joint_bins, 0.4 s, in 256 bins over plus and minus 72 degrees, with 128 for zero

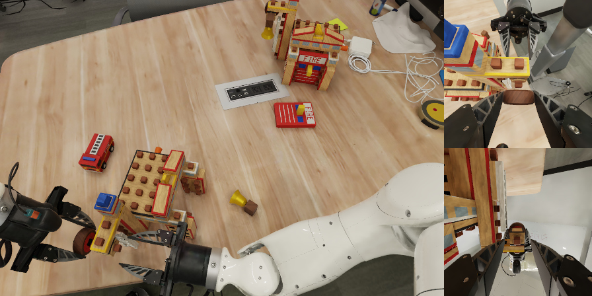R joints -17 -51 -40 -113 -132 37 28, 316 101 176, 41 91 0, -91 41 0, 44. L joints -14 -27 25 -96 -35 0 -75, 356 191 180, -23 -45 -86, -91 41 2, 51. Camera 171 -46 744, 50 -12 -86, -24 -97 0

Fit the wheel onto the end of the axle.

127 122 131 132 132 126 129 121 128 128 128 128 128 128 128 30
